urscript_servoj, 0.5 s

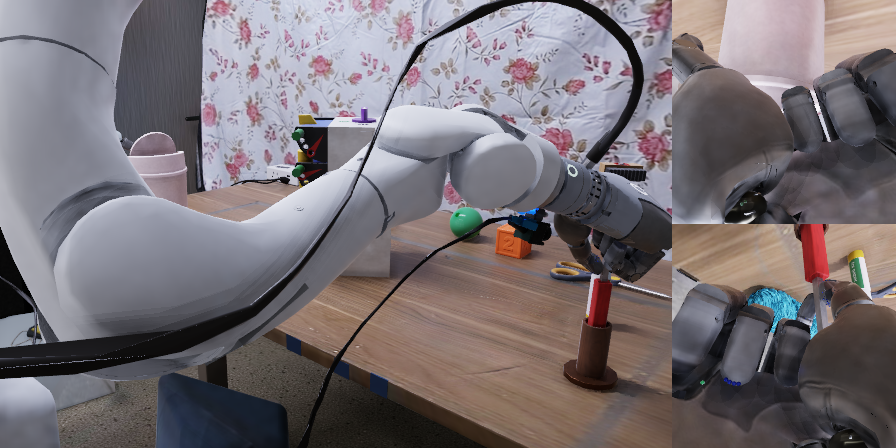R joints -85 -29 22 -133 -39 -40 27, 460 -480 147, 39 15 -91, -49 87 -6, 5, tips -51 -161 224, -50 -171 224, -25 -142 131, -7 -151 124, 12 -154 121. L joints 80 55 -28 -62 13 -53 -18, 417 529 116, 22 -44 -87, 96 27 10, 92, tips -66 114 227, -69 223 224, -20 145 129, -1 149 124, 18 154 119. Camera -250 -674 394, 72 63 -28, 66 -75 0
servoj([-1.4802, -0.5039, 0.3859, -2.3188, -0.6794, -0.6952, 0.4710]) # right
rq_move(243) # right
set_thumb([-0.051, -0.161, 0.224]) # right
set_index([-0.050, -0.171, 0.224]) # right
set_middle([-0.025, -0.142, 0.131]) # right
set_ring([-0.007, -0.151, 0.124]) # right
set_little([0.012, -0.154, 0.121]) # right
servoj([1.4043, 0.9566, -0.4827, -1.0889, 0.2283, -0.9167, -0.3062]) # left
rq_move(8) # left
set_thumb([-0.066, 0.114, 0.227]) # left
set_index([-0.069, 0.223, 0.224]) # left
set_middle([-0.020, 0.145, 0.129]) # left
set_ring([-0.001, 0.149, 0.124]) # left
set_little([0.018, 0.154, 0.119]) # left

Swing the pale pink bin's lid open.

servoj([-1.4845, -0.4879, 0.3699, -2.2845, -0.6740, -0.6644, 0.4363]) # right
rq_move(255) # right
set_thumb([-0.051, -0.160, 0.225]) # right
rq_move(4) # left
set_index([-0.068, 0.223, 0.225]) # left
